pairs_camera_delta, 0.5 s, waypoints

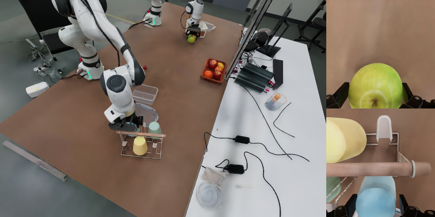R -175 95 816, -3 53 85, -100 -9 2, 73. L 311 -751 1611, -7 59 80, -97 -23 8, 88. Camera 863, 8 -59 -81

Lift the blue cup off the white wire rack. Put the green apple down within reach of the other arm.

R: position x=+0 y=-1 z=-3 rotation rx=+0.0 ry=-0.1 rz=+0.0 grip=-48 | L: position x=+0 y=-3 z=-3 rotation rx=+0.3 ry=-0.6 rz=-0.5 grip=-50
